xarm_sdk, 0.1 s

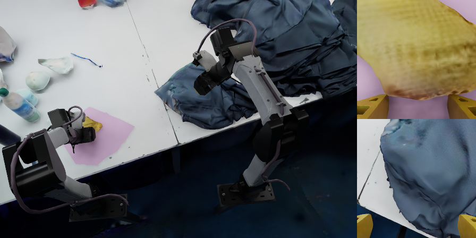R 370 -162 236, 31 27 -91, 63 -78 -2, 70. L 308 366 16, 44 0 -90, 4 -100 1, 47. Camera -117 -21 890, 47 -3 -88, -9 -100 -1
right.set_servo_cartesian([370.3, -162.2, 236.2, -178.7, -24.3, 38.2])
right.set_gripper_position(633)
left.set_servo_cartesian([307.9, 365.5, 15.5, 179.1, -25.9, 2.5])
left.set_gripper_position(424)

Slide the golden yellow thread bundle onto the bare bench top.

right.set_servo_cartesian([383.0, -145.7, 244.7, -179.2, -26.7, 41.8])
right.set_gripper_position(631)
left.set_servo_cartesian([322.1, 366.9, 21.5, 179.8, -26.6, 3.2])
